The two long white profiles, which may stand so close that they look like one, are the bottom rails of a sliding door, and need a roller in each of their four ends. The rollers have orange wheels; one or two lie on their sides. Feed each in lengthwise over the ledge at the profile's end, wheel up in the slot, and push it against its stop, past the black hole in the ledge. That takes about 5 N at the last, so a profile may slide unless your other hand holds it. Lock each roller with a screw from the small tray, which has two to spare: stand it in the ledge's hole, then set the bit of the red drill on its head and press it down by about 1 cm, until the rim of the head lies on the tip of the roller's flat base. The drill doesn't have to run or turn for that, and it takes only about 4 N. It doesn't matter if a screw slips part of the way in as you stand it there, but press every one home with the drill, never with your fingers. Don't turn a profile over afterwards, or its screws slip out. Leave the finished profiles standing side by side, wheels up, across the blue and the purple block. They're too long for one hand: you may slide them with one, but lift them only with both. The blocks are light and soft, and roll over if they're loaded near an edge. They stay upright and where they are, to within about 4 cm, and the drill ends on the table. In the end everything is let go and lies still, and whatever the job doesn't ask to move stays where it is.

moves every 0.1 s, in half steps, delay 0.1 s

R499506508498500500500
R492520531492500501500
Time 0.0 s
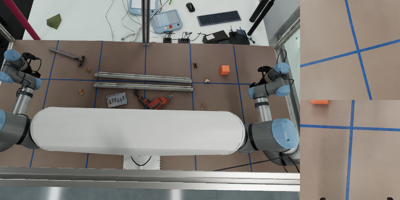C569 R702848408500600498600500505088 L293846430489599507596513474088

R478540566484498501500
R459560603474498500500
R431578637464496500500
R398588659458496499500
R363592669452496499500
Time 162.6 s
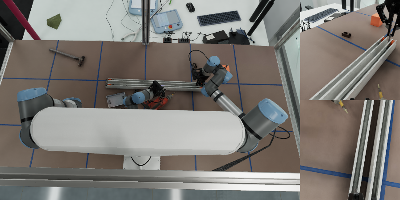C569 R606874431489599495487504599011 L535872420561562549563500422021

R631488487509528479490
R584490491505518486490
R548494495501510492490
R524496496502506496490
R514498497
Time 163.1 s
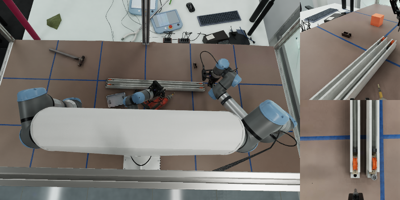C569 R625873430499600500502500600011 L535872420561562549563500422021

R508498499
R504498500
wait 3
R494524502
R478574503
R468602502
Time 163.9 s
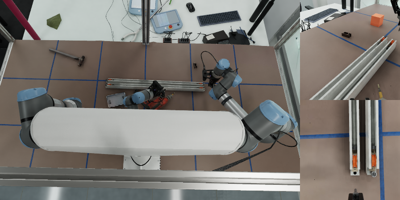C569 R626874430500600501503499600011 L535872420561562549563500422021

R470592500
R478568499
R486540497
R492522499
R496512498
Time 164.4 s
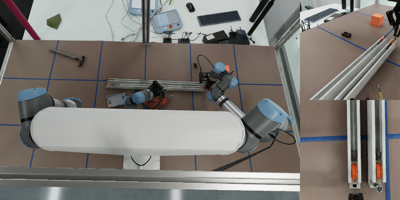C569 R622885430500600501503499600011 L535872420561562549563500422021

R498506498
R498504498
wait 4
R500504500
R500504500
R500506502
R500506502
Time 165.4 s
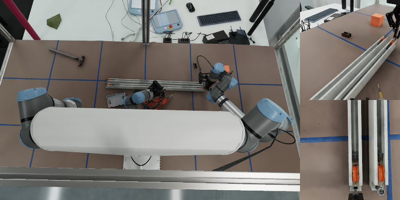C569 R622886430500600500503500600011 L535872420561562549563500422021

R500508502
R500508500
R500506500
R500506500
R500506500
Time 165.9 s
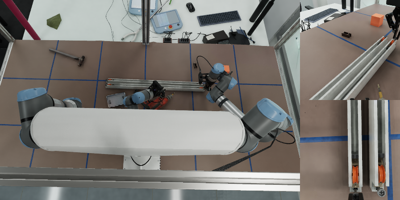C569 R622887430500600500503500600011 L535872420561562549563500422021

R500506500
R500508502
R500506502
R502504502
R502504500
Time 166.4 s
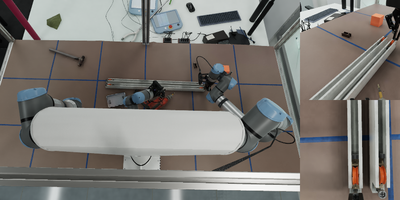C569 R622888430500600500503500600011 L535872420561562549563500422021

hold
hold
hold
R502500500500500500514
R502500500500500500512
R502500500500500500512
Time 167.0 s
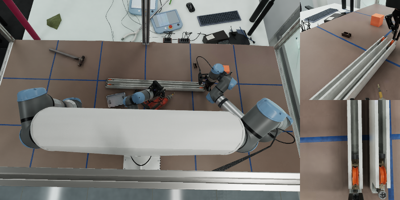C569 R622888430500600500503500600011 L535872420561562549563500422021

R502500500500500500512
R500498500500500500511
hold
hold
hold
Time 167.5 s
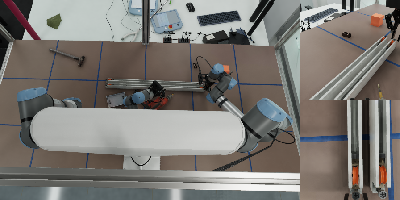C569 R622888430500600500503500600023 L535872420561562549563500422021

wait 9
R504484500
R510452499
R512434499
R512442499
R508458499
R506476500
R504488498
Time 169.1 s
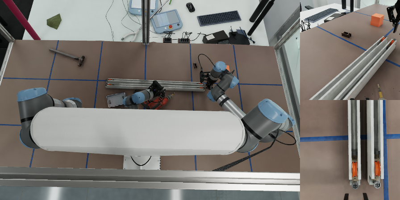C569 R623881430500600501503499600023 L535872420561562549563500422021

R502494498
hold
hold
hold
hold
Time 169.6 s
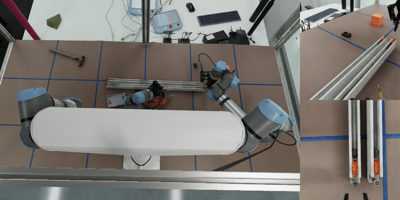C569 R623879430500600500503500600023 L535872420561562549563500422021

hold
L492502505500502502500
L471508516503504508500
L434516536505508520500
L388522563508514534500
L337530585511520545500
L288532602510524557500
L239532611508528568500
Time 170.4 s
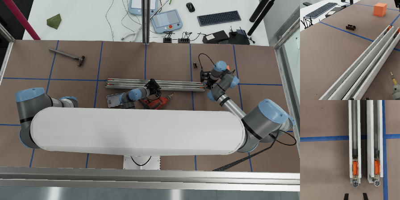C569 R623879430500600501503500600023 L524875425556568548558510419021

L285522588506522556500
L251516586502526560500
L218506578498528564500
L269500561497522550500
L229490556492524555500
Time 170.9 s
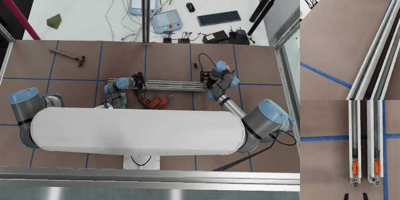C569 R623879430500600500503500600023 L483879441536583543537529412021

L298488535492518539500
L253478528487520545500
L212464515481524549500
L262466507484520539500
L231452491479522541500
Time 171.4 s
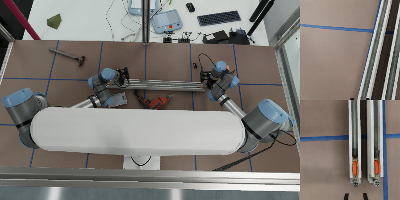C569 R623879430500600500503500600023 L451877445521591535522531407021

L217440470472522538500
L274448473478516529500
L260436453472516528500
L261426435469514522500
L314440444475512516500
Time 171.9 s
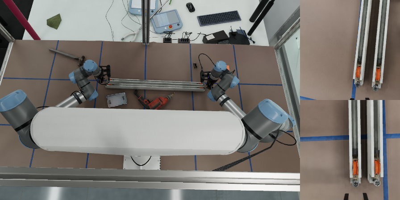C569 R623879430500600500503500600023 L413869442506597522507522403021

L313432430475512514500
L324428419475510510500
L332424413474510506500
L348426412474508504500
L377436420478506499500
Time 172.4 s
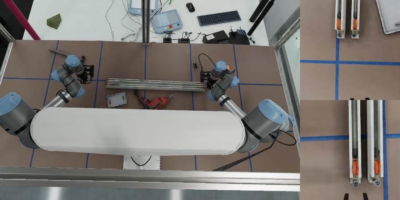C569 R623879430500600500503500600023 L382858430499600507499507400021

L412452438484504499500
L443468460490502499500
L468480476
L483488489
L492494495
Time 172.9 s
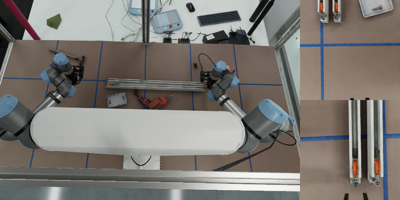C569 R623879430500600500503500600023 L371852422500600500497500400021

L496496498
L496498500
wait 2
R498500502
R494502502500506498500
R486502503500512496500
R476504506500520494500
R462506506500526494500
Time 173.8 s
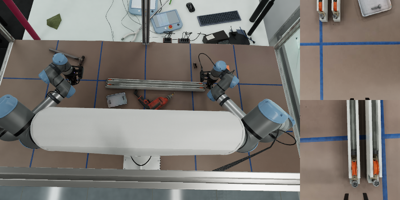C569 R623879430500600501505499600023 L370852422500600500497500400021

R450508507501534492500
R440508508501542490500
R430508509503548488500
R420508509505554488500
R410508508507560486500
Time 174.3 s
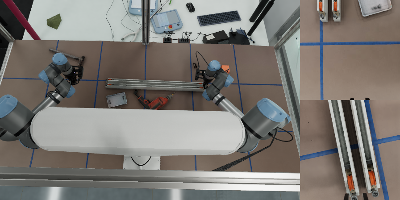C569 R616880432505600501523498597023 L370852422500600500497500400021

R402506504509564485500
R396506503511568485500
R392504499513572485500
R385500495515574485500
R383498492517576485500
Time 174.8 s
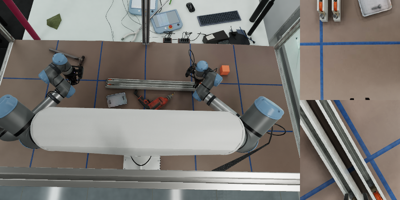C569 R601881433513599502554491584023 L370852422500600500497500400021

R379496488519578487500
R379492484523578486500
R378490480525578488500
R378488478527576488500
R380484476527574490500
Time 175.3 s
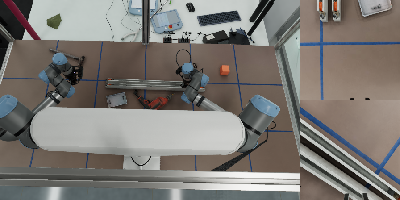C569 R582880431523597506583477551023 L370852422500600500497500400021

R384482471528572492500
R388480469528568494500
R394478469528564494500
R400478468528560496500
R408478468528556496500
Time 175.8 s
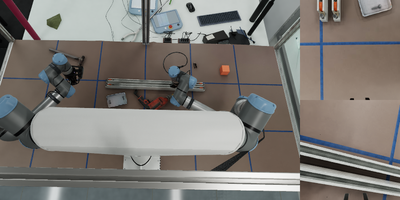C569 R565877427530595511594469514023 L370852422500600500497500400021

R416478469526552498500
R424478471524546498500
R434480474522540499500
R444484478518532499500
R455486481516526499500
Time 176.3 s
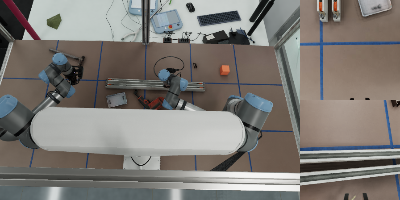C569 R554874423533593515594468489023 L370852422500600500497500400021

R467490486510518501500
R479494489508512501500
R488498493504506500500
R492500495
R496500496
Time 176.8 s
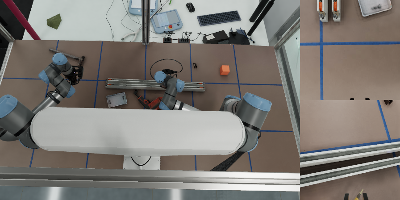C569 R550872421535592517593469478023 L370852422500600500497500400021

R498500498
R498502498
hold
R496502496500502500500
R489506489504508500500
R479508479508516501500
R466512468514526501500
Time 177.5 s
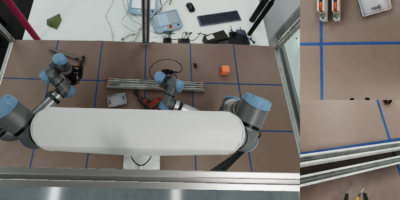C569 R549872421535592517592469476023 L370852422500600500497500400021

R451516457520534503500
R440516446526542504500
R430518436532548504500
R423516429534552506500
R419514423537554508500
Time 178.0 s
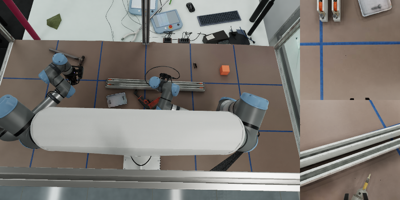C569 R541874414538590521585475454023 L370852422500600500497500400021

R419512421539554510500
R421510423539552512500
R425508427537548514500
R433506432533542512500
R444504443527536512500
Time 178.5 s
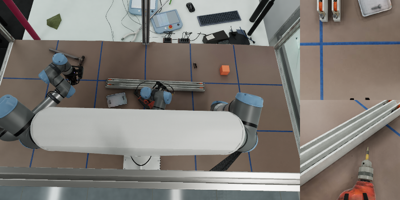C569 R530876404539588527572489431023 L370852422500600500497500400021

R459502457519526509500
R472502472512516505500
R483502481506510504500
R491502489504504502500
R496502494
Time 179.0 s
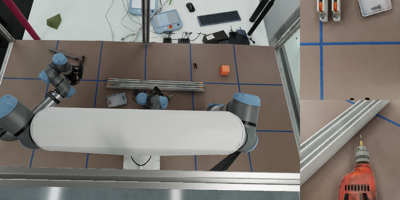C569 R524876398539587531562499422023 L370852422500600500497500400021

R498502496
hold
hold
hold
R500506498500500500540
R502510500500500500540
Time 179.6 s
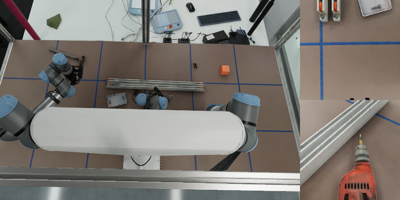C569 R524876397539587531562500422023 L370852422500600500497500400021

R502512500500500500540
R504516502500500500540
R506518502500500500540
R506520502500500500539
R506520502500500500525
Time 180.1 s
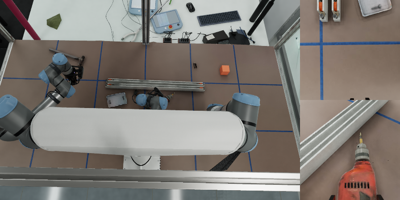C569 R524878397539587531562500422063 L370852422500600500497500400021

R506520502500500500524
R506524502500500498520
R506526502500500498508
R504530502
R504534502
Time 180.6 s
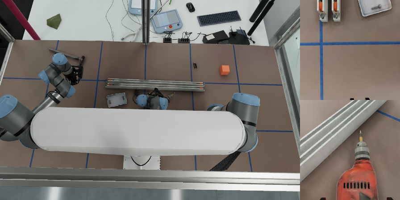C569 R525881398539587531562500422087 L370852422500600500497500400021

R502534502
R502532502
R502530500
R502528500
R502528500
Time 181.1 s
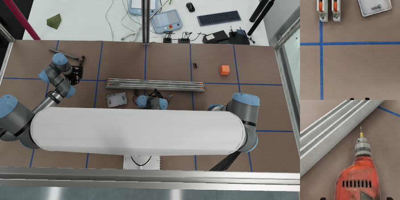C569 R525885398539586531562500422087 L370852422500600500497500400021

R504526500
R504524500
R504522500
R502518500
R502516502
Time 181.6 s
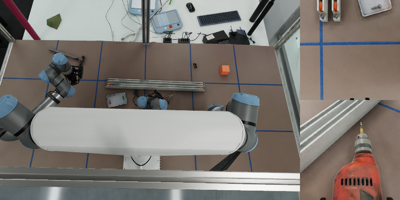C569 R525888398539586531562500422087 L370852422500600500497500400021

R502514502
R502514502
R502514500
R502512500
R502512500
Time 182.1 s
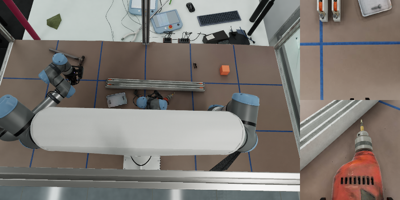C569 R525890398539586531562500422087 L370852422500600500497500400021

R504512500
R504512500
R504512500
R502512500
R502510500
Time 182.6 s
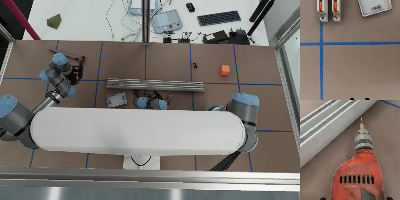C569 R525892398539586531562500422087 L370852422500600500497500400021

R502510500
R502510502
R502510502
R502508502
R502506500
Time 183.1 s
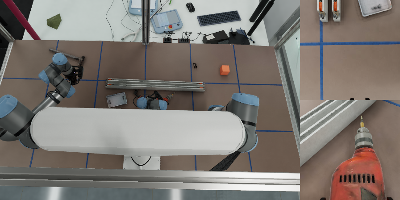C569 R525893398539586531562500422087 L370852422500600500497500400021

R502506500
R502504500
R502504500
R502504500
R504502500
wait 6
R500500500500500500460
R498500500500500500460
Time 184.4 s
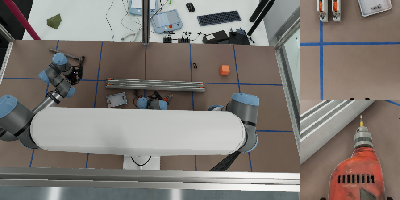C569 R525894398540586531562500422087 L370852422500600500497500400021

R498500500500500500460
hold
R498500500500500500460
R500500500500500500460
R498478500500500500460
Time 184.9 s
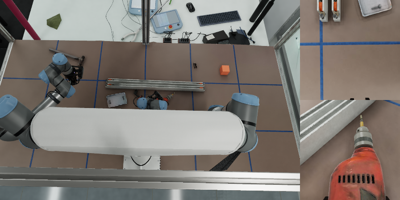C569 R525894398539586531562500422078 L370852422500600500497500400021

R498440500
R500420500
R496426502
R496444504
R498466504
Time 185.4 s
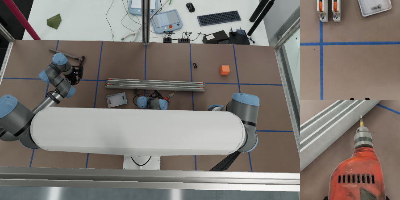C569 R525886397540586531562499422078 L370852422500600500497500400021

R496480504
R496488504
R498494504
R498498504
hold
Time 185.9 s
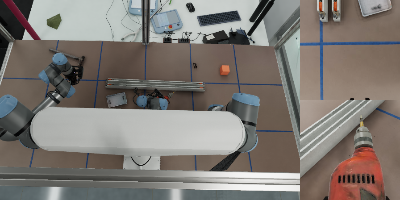C569 R525883397540586531562500422078 L370852422500600500497500400021

hold
hold
hold
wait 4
R506502504500502502490
R523502511507508508490
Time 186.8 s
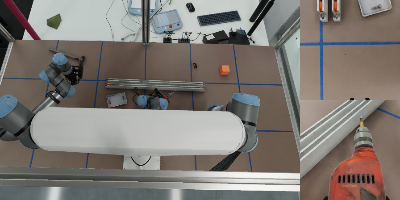C569 R525884398539586531562500422078 L370852422500600500497500400021

R548502523513516515490
R581500537522528527490
R614494551530538536490
R644480561539550548490
R671460565544558557490
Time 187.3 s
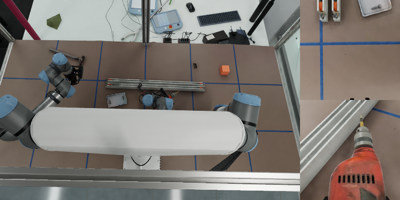C569 R533884402534587535553512416078 L370852422500600500497500400021

R689434564548566565490
R702404559551572573490
R708372549551576581490
R705340535552576585490
R656366520538558568490
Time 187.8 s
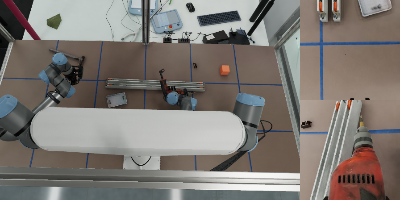C569 R565872412517586549507549413078 L370852422500600500497500400021

R645346509536556568490
R636330497535554570490
R633308487535556574490
R625294480533556578490
R610294473531552574490
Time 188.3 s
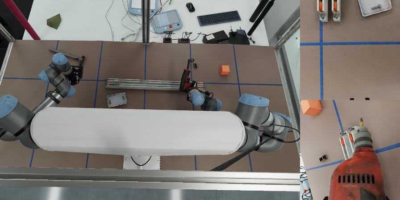C569 R585851413504579561467558426078 L370852422500600500497500400021

R588308470526546568490
R568336470522536557490
R546374475517526541490
R529416482510516527490
R515450489505510516490
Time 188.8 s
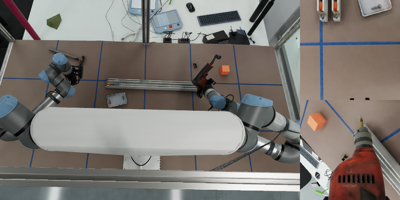C569 R598825410494570571434551444078 L370852422500600500497500400021

R508472493503504508490
R504484496
R500492498
R500494498
R500496498
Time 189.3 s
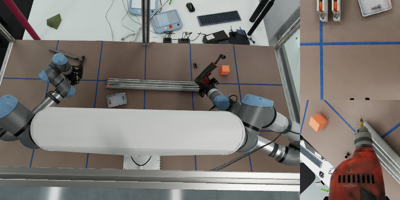C569 R599820409493569572430548447078 L370852422500600500497500400021

R500496498
R500496498
R500496498
R498496498
R498496498
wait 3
R502504504502502502490
R507516516503506508490
R514532535507512520490
R526552556510518529490
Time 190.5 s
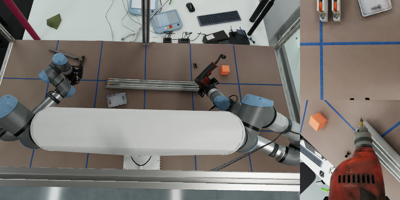C569 R599820409492568573429547448078 L370852422500600500497500400021

R539566576515522541490
R554576589517526551490
R570580596518528559490
R584580595518530565490
R596576590518528565490
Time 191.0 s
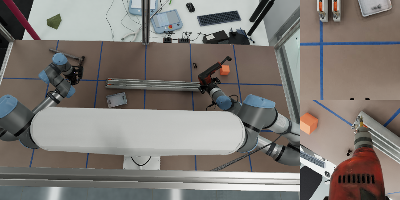C569 R605830420487561578415534460078 L370852422500600500497500400021

R601566580518526563490
R601556568516522559490
R592544552513518549490
R573530537510514537490
R550518523506510526490
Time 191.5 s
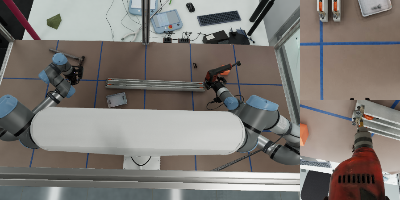C569 R619840431480549585404508473078 L370852422500600500497500400021

R529510514503506514490
R517504509503502508490
R508502505
R504502504
hold
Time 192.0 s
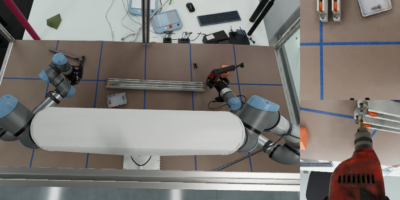C569 R624842433479545587403500476078 L370852422500600500497500400021

hold
hold
hold
hold
hold
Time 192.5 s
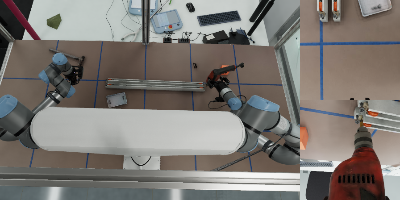C569 R624842433479545587403500476078 L370852422500600500497500400021

hold
R498506498
R498514498
R498514498
R496520498
R496520498
R496520498
R498520500
R498520500
